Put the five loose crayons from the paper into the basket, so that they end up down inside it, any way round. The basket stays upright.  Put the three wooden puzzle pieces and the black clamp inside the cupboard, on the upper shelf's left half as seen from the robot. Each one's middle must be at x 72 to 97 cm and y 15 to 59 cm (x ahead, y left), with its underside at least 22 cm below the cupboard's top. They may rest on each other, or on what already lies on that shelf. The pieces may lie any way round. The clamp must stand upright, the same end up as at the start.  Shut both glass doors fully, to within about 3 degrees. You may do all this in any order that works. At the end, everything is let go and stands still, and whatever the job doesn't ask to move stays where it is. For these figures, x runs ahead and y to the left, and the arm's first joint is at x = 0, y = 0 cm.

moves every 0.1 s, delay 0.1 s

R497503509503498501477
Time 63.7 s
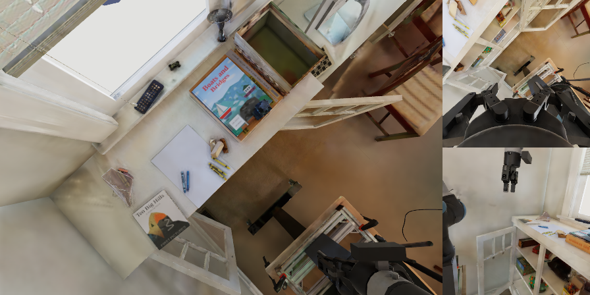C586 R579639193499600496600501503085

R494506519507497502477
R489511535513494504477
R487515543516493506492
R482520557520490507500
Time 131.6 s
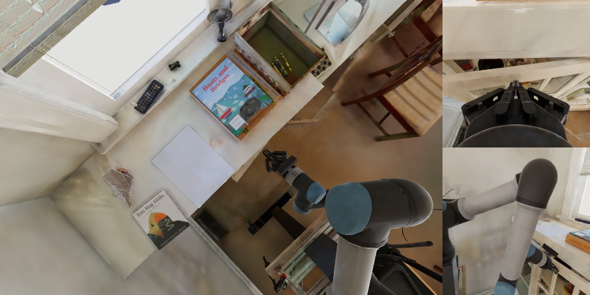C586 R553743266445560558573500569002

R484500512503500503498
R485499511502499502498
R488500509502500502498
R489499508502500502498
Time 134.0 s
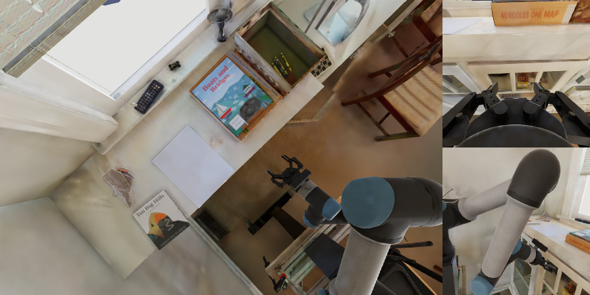C586 R562732253442554561572501569084

R501499501
hold
hold
hold
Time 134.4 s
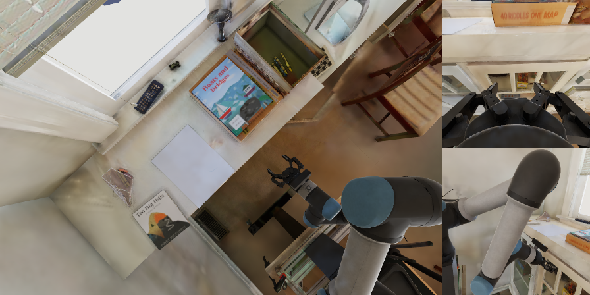C586 R562731254442554561572500569085

hold
hold
hold
hold
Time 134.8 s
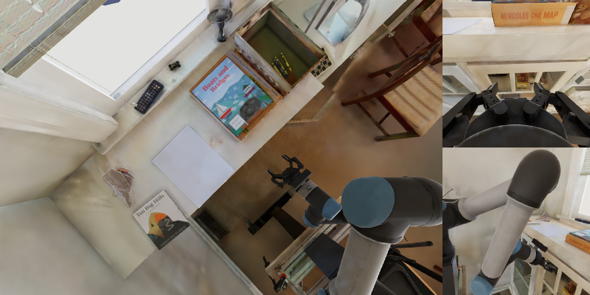C586 R563731254442554561572500569085

hold
hold
hold
hold
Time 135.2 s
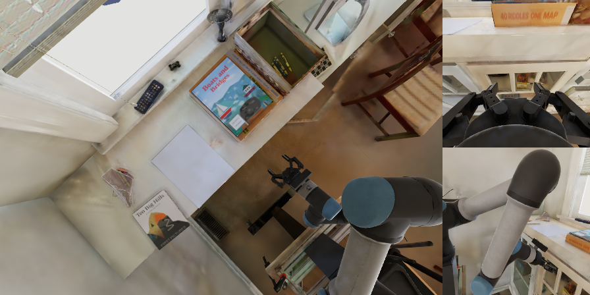C586 R563731254442554561573500569085

done
